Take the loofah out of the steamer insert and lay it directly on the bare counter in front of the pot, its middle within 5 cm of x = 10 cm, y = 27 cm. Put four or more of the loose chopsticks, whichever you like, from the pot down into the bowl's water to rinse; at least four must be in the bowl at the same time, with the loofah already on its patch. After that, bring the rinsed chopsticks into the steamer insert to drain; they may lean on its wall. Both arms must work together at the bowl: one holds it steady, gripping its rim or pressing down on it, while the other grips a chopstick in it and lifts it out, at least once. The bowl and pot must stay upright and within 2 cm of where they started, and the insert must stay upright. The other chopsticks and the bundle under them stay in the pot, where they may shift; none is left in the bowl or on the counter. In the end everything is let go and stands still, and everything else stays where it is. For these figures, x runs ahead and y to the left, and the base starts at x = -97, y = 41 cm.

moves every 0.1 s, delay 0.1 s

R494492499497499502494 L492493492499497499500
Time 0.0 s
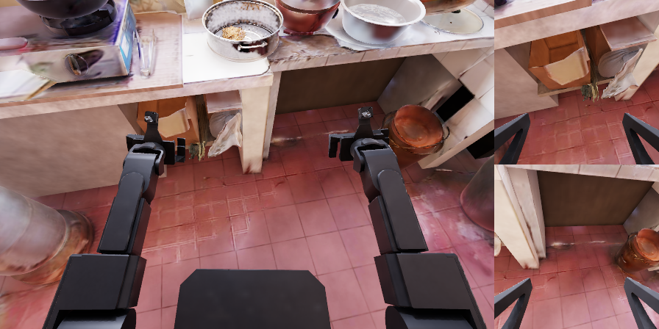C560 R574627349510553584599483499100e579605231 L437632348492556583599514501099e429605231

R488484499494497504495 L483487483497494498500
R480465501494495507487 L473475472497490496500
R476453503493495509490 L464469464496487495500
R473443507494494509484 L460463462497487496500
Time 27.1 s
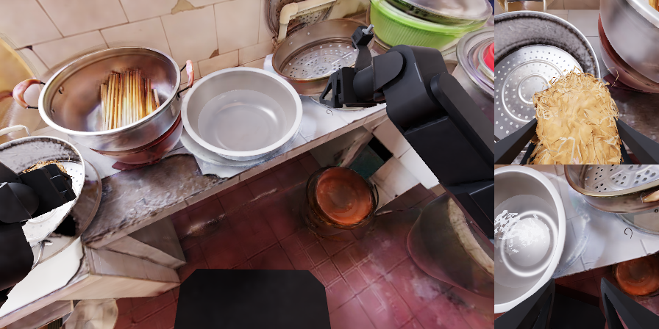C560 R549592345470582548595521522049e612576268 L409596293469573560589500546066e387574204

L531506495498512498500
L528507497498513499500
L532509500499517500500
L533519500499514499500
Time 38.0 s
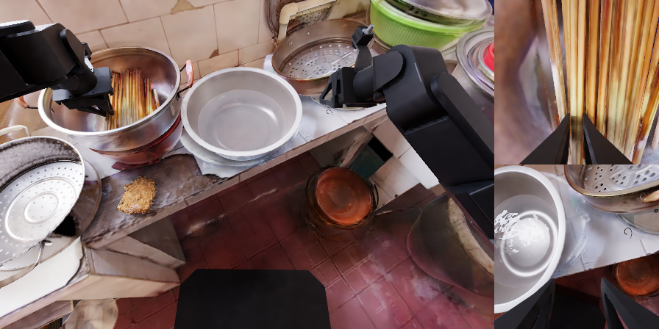C560 R549592345470582548595521522049e612576267 L420599340496599514596500528012e383527276

L499500500500500500495
L499500500500500500495
L499500500500500500495
L499493500500500500507
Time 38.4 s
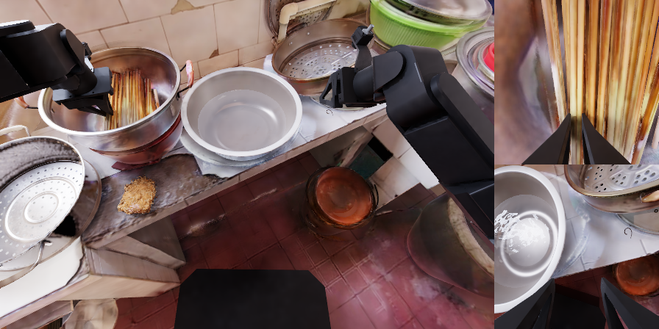C560 R549592345470582548595521522049e612576267 L420599340496599514596500528011e383527276

L499487499
L499482500
L499479503
L499483503
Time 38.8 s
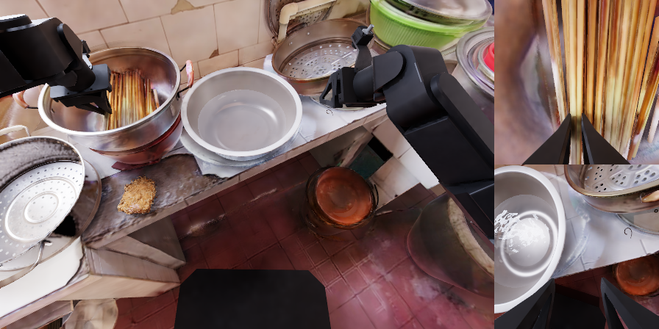C560 R549592345470582548595521522049e612576267 L421596340497599512596500528010e383527276

L498489501
L497493500
L497493500
L497493500
L497493500
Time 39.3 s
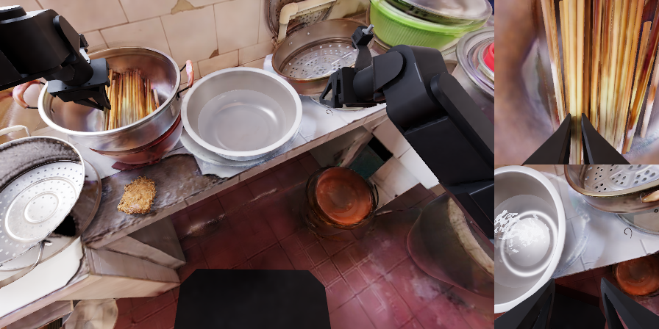C560 R549592345470582548595521522049e612576267 L421594341497599513596499528010e383525276

L498495500
hold
hold
hold
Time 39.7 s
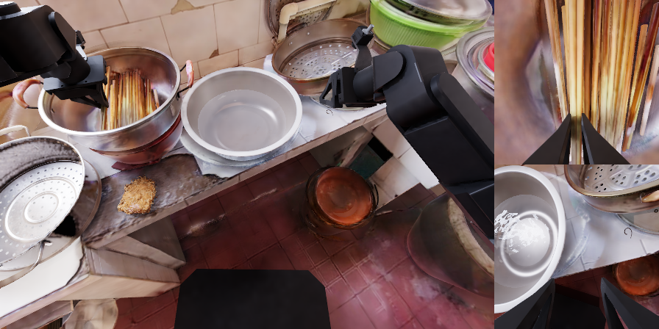C560 R549592345470582548595521522049e612576267 L420593341496599514596500528010e382524275

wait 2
L499486500
L500472500
L504453504
L509445503
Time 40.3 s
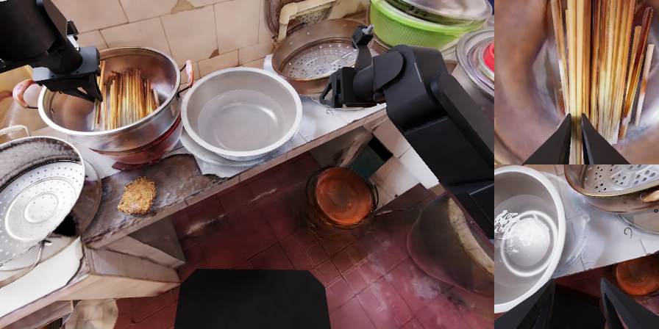C560 R549592345470582548595521522049e612576267 L420585340496599513596500528010e382521275

L523460505502504500500
L534480507502507500500
L543495505499509500500e519488524
L534497504500508500500e516486519
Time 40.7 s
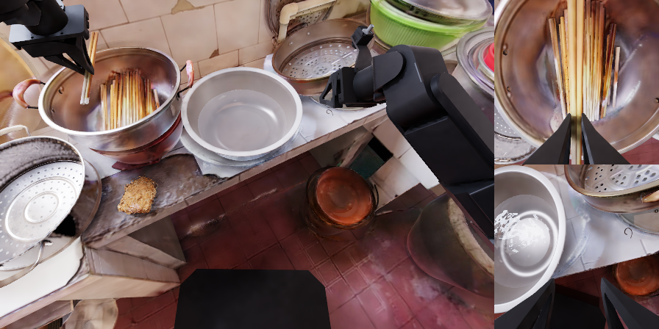C560 R549592345470582548595521522049e612576267 L429572341497599514597500524010e385513278

L530494506501506500500
L534500504500506500500
L545504505499508500500
L537504503499507500500
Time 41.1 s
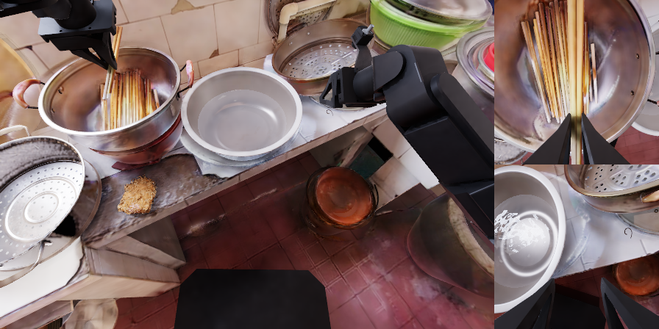C560 R549592345470582548595521522049e612576267 L438570343497599516598500519010e390510284

L534503503499506499500
L535504503500506499500e522494519
L544504505500508499500e528494524
L532500505500506502500
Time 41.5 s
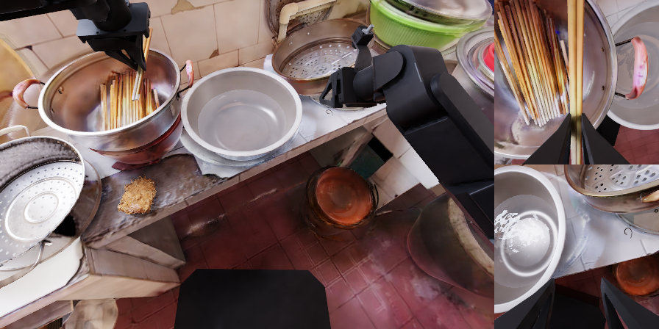C560 R549592345470582548595521522049e612576267 L452571344499599516599499511010e397509291

L531500506500505500500
L534502507501505500500
L542502508501506500500
L533502506500505500500
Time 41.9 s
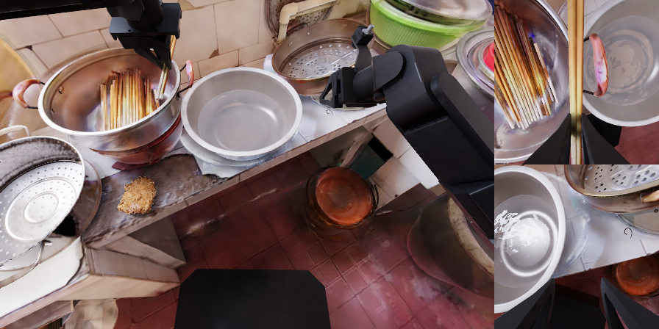C560 R549592345470582548595521522049e612576267 L464571345500599517600500502010e405508297

L530507506500505499500
L531511508500506499500
L539515507499507500500
L532516503499505500500
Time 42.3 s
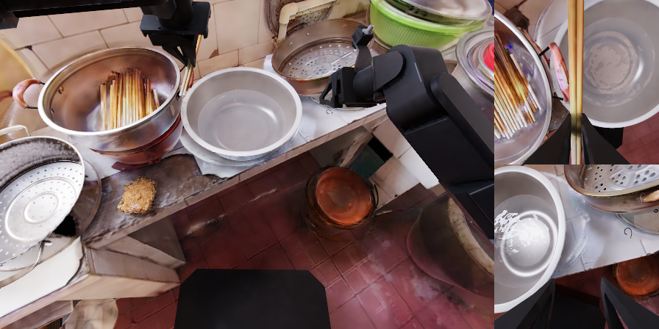C560 R549592345470582548595521522049e612576267 L475571347501598518600500494010e414509303

L526523503499503500500
L524531503
L529537502497501500500
L525528500497502499500
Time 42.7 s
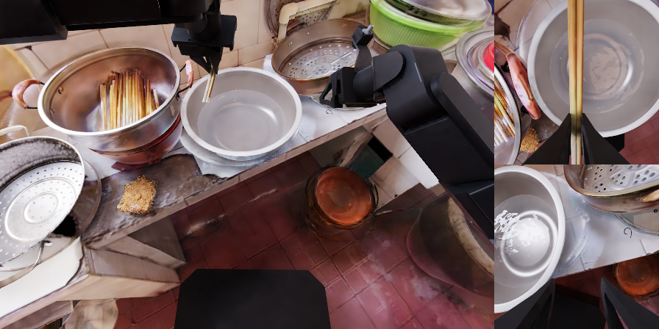C560 R549592345470582548595521522049e612576267 L485578349502598519599500489010e422513307

L514530501
L508537502
L509547499497499500500
L512536496
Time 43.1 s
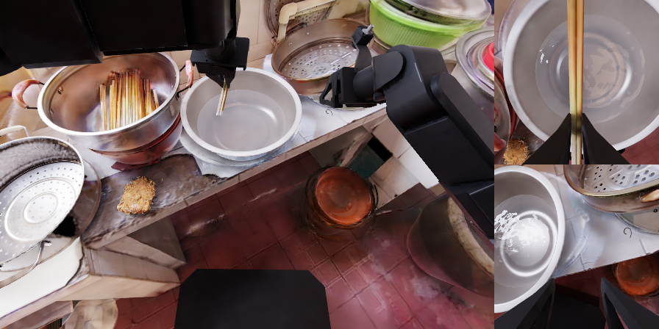C560 R549592345470582548595521522049e612576267 L490588350502598519599500488010e427521309

L510534497
L507538500
L506545497497499500500
L506538495497499500500
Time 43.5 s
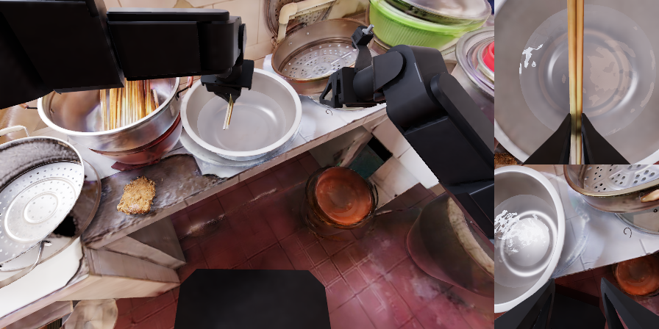C560 R549592345470582548595521522049e612576267 L492600350502598519599500488010e430529310

L505529497
L505526498
L505526497
L506524496
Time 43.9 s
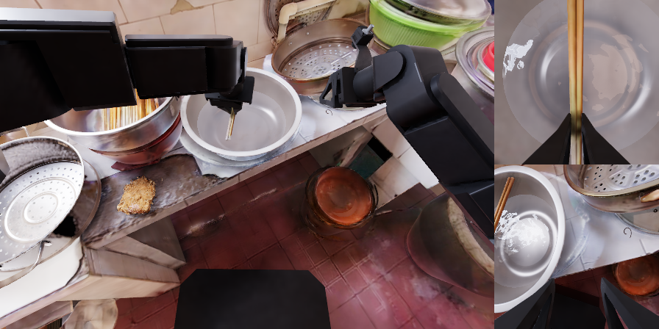C560 R549592345470582548595521522049e612576267 L493609350502598519599500488010e431535309

L505517497
L505515496
L504515496
L505517495e505517497
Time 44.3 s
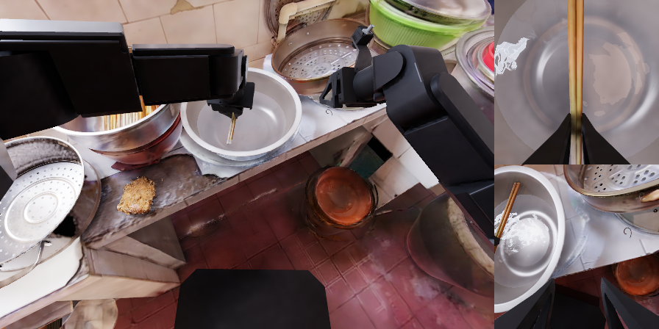C560 R549592345470582548595521522049e612576267 L493612351502598519599500488010e432538309

L505518495e505518497
L506519495497499499500
L506513498
L506508499
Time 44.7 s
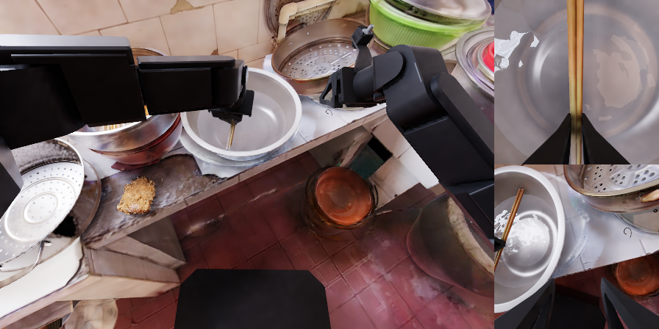C560 R549592345470582548595521522049e612576267 L492617350501598518599502487010e433542308

L505507499
L506506498499499498515
L506506499499499499515
L505506498499499499510
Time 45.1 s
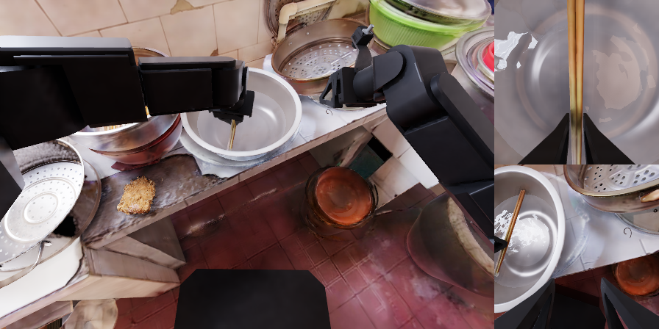C560 R549592345470582548595521522049e612576267 L492617350501598518599502487019e433542308

L504505497
L503503498
L502500500
hold
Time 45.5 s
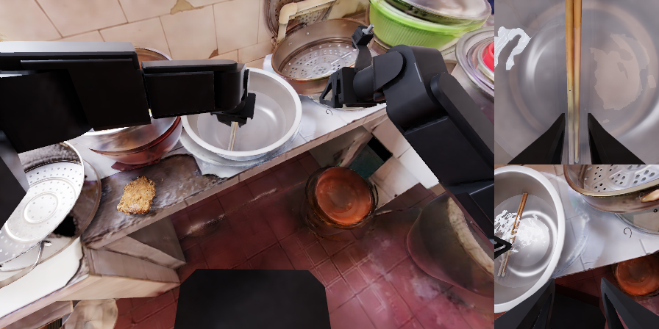C560 R549592345470582548595521522049e612576267 L493619349501598517599501488024e434543308

hold
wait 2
L500488499
L499475499
L498453501
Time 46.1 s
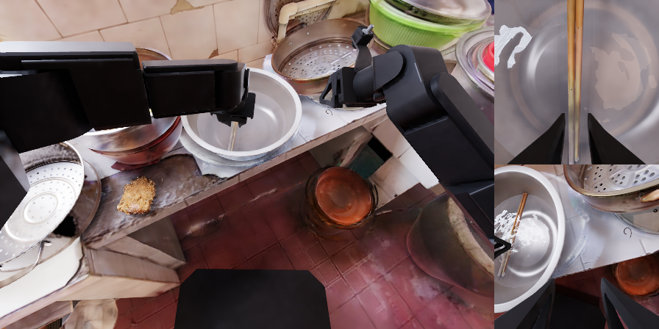C560 R549592345470582548595521522049e612576267 L493618348501599516599501489024e433542308

L498435504
L492430505
L490434500
L483439496e475461494
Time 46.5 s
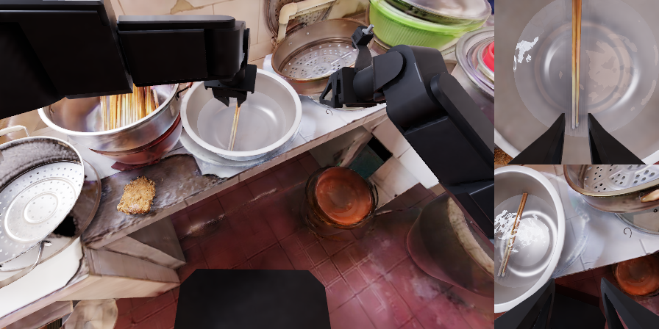C560 R549592345470582548595521522049e612576267 L493597349501599516599501489024e430529310

L475441494e470462490
L462451492501496499500
L454458488499491499500
L455473488499491499500
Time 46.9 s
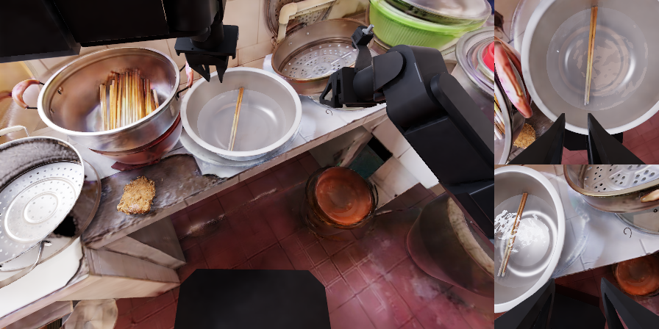C560 R549592345470582548595521522049e612576267 L482578346501599515600500493024e420517306

L460483488500493500500
L463489486499494500500e471483480
L476491490e481483486
L472491494501497502500
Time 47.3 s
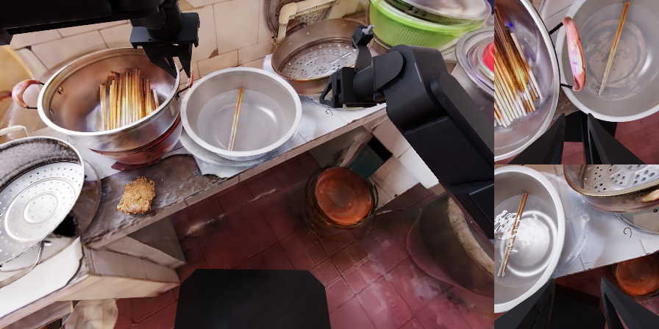C560 R549592345470582548595521522049e612576267 L468573342501599513600498504024e408512299

L467497489499495501500
L458498485498494501500
L470497489499496501500
L473497489499496501500
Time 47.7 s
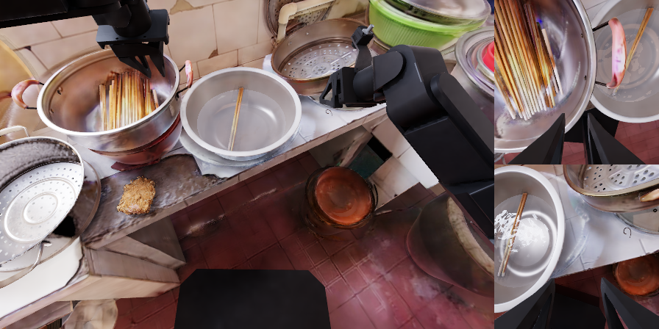C560 R549592345470582548595521522049e612576267 L456572340499599513599499512024e400510293

L470497488499496500500
L459497486498494500500
L469497489499495500500e482487480
L474498490499495501500e486488482
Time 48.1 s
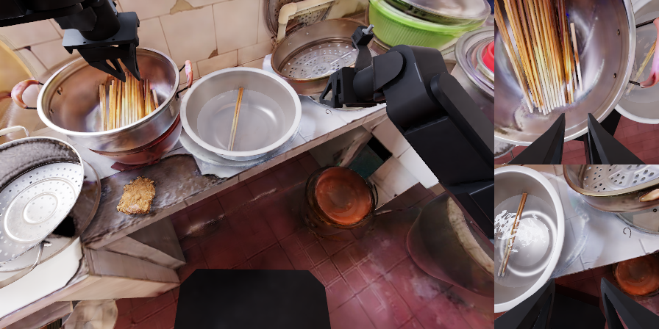C560 R549592345470582548595521522049e612576267 L445572337499599511598499519024e392509286

L469498490499495502500
L460502487498493500500
L470502489499494500500
L479513496500497501500
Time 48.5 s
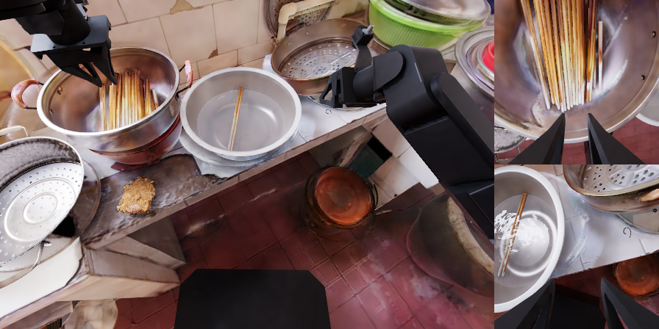C560 R549592345470582548595521522049e612576267 L434572334498600510597499526024e387508280

L484526500501499501500
L480535498500498501500
L481533500500497501500
L487523505501497501500
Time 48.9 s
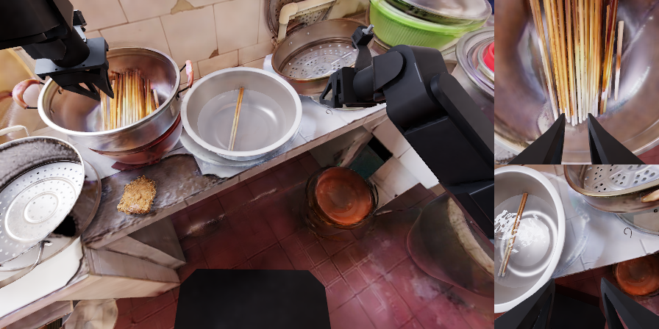C560 R549592345470582548595521522049e612576267 L429582335497599512597500526024e384512278

L494519505
L495516504
L498513504
L499511504
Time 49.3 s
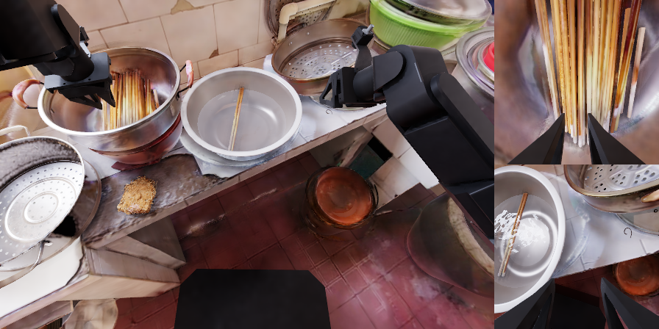C560 R549592345470582548595521522049e612576267 L426589337496599513596500528024e384516278

L498507502
L498507501
L499506502
L499508502
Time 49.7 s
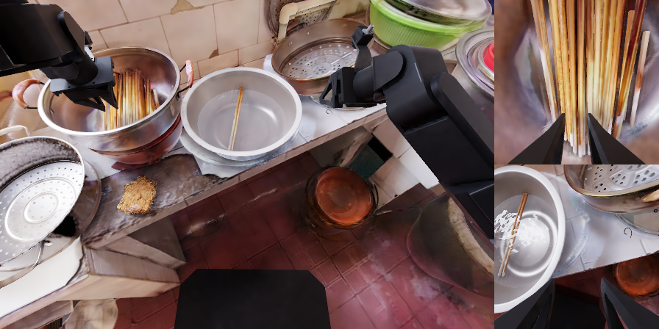C560 R549592345470582548595521522049e612576267 L425592338496599513596500528024e385518279

L500508502
L499507502
L499505500
hold
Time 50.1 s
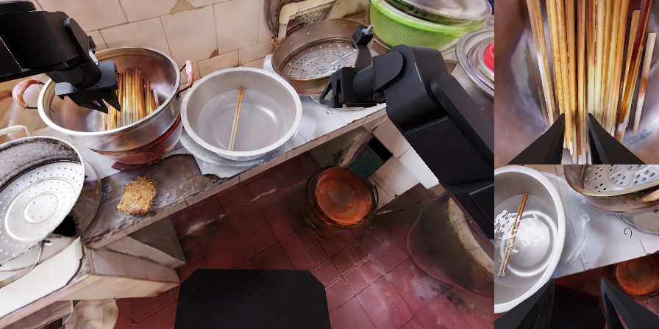C560 R549592345470582548595521522049e612576267 L425594339496599513596500528024e385519279

hold
hold
L499503500
L498505502
L497506502
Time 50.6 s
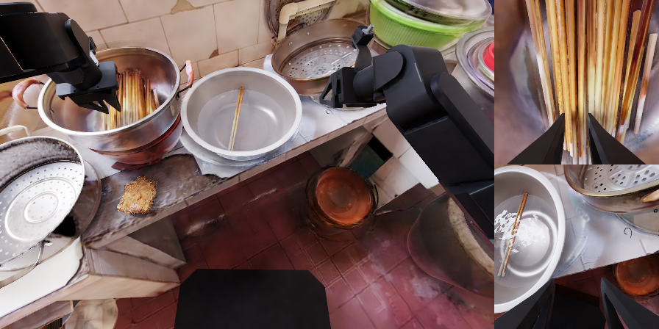C560 R549592345470582548595521522049e612576267 L425595339496599513596500528024e385520279

L498506502
L499506502
L500506502
L500504502
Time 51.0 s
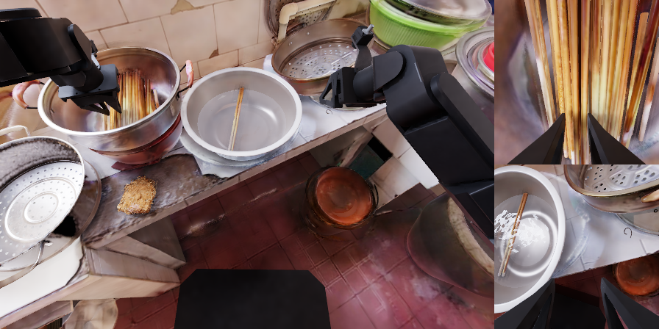C560 R549592345470582548595521522049e612576267 L424597340496599512596500528024e386521280

hold
hold
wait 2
L500501499501500500495
L500501499501500500495
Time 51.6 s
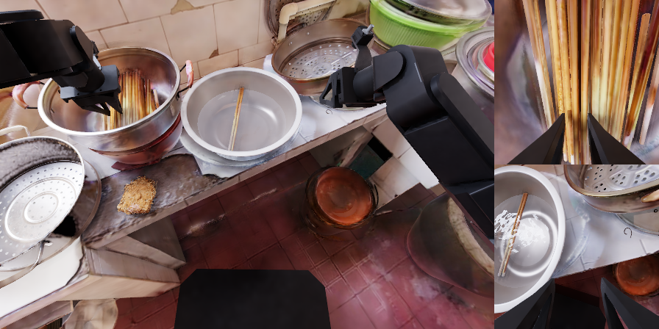C560 R549592345470582548595521522049e612576267 L424598341496599513596500528023e386521280

L501502498500500500494
L500501499500500500495
L500501499500500500496
hold
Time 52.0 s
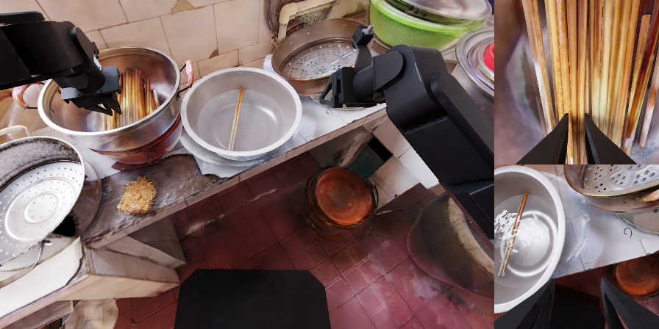C560 R549592345470582548595521522049e612576267 L424598341496599513596500528016e386522280

L501501499500500500494
L500501499500500500495
L501500499500500500495
L500500499500500500495
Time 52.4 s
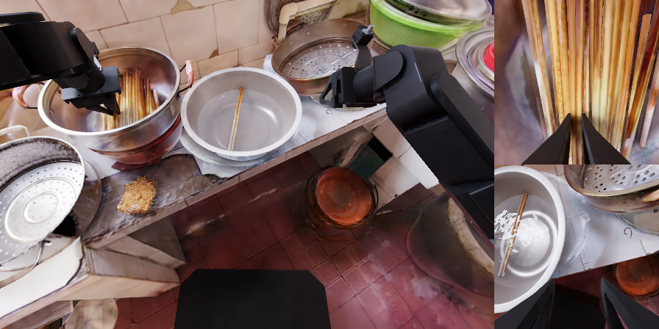C560 R549592345470582548595521522049e612576267 L424598341496599513596500528011e386522280

L500500500500500500495
L500500500500500500507
L500494500
L500487500
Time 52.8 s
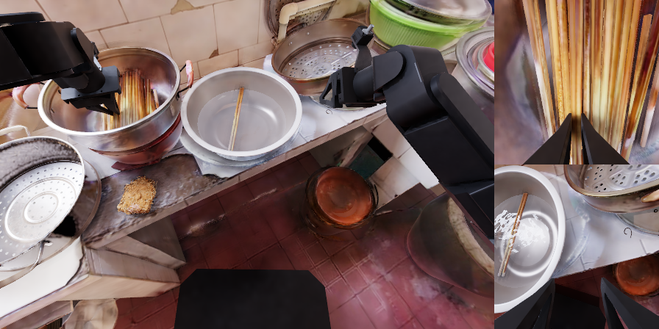C560 R549592345470582548595521522049e612576267 L424598341496599513596500528009e386521280

L500482501
L500478503
L499483503
L497490503
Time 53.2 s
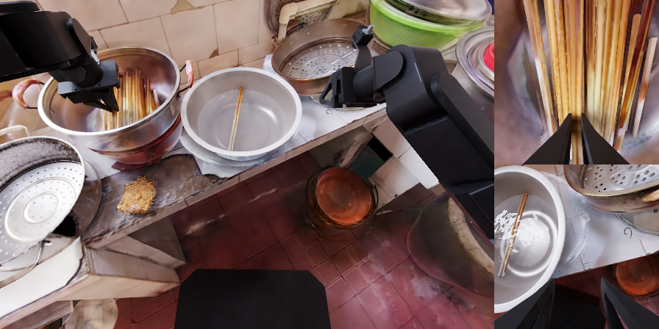C560 R549592345470582548595521522049e612576267 L425595340497599512596500528010e386520280

L496493502
L496494501
L496494502
L496494501
L497494501
L498497500
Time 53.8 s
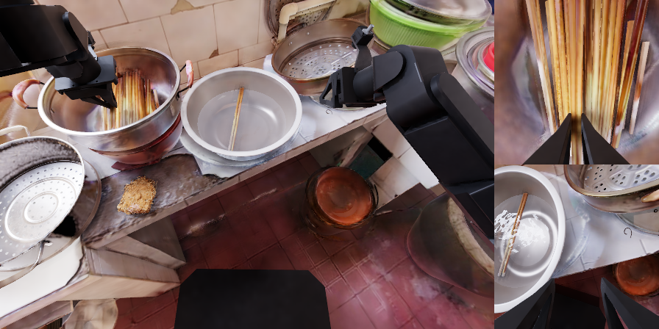C560 R549592345470582548595521522049e612576267 L425593341497599513596499528010e386519280

hold
hold
hold
hold
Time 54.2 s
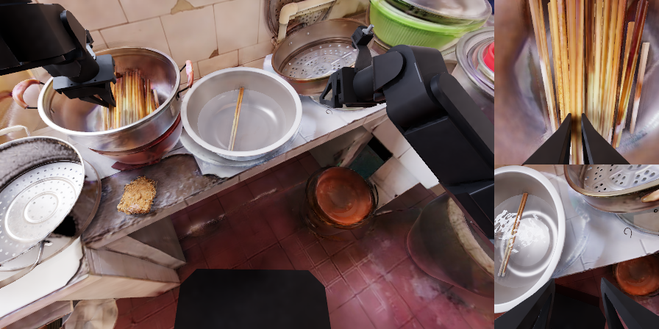C560 R549592345470582548595521522049e612577268 L425592341496599514596500528010e385518280

R491507506499500501500 L500488500
R482515513498500501500 L500476500
R476522518496501500500 L501464502
R473523519497500500500e478500522 L503462502
R476522520497500500500e481498521 L505464501
